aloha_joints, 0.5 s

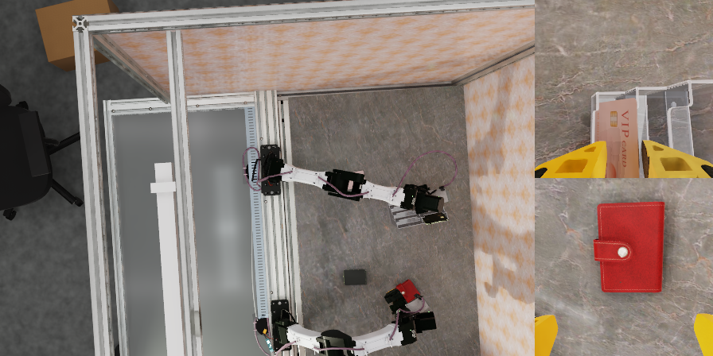R joints 6 121 104 -60 -6 -23, 454 -236 106, 21 12 -97, 51 -86 0, 92. L joints -12 142 120 -31 -5 -25, 602 151 54, 59 -6 -80, 13 -98 17, 23. Camera -54 286 2000, 2 -1 -100, 100 -7 2
[-0.207, 2.479, 2.088, -0.533, -0.093, -0.429, 0.24, 0.113, 2.105, 1.808, -1.050, -0.098, -0.403, 0.99]

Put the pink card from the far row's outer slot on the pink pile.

[-0.208, 2.485, 2.087, -0.519, -0.099, -0.425, 0.25, 0.113, 2.105, 1.808, -1.050, -0.098, -0.403, 1.00]
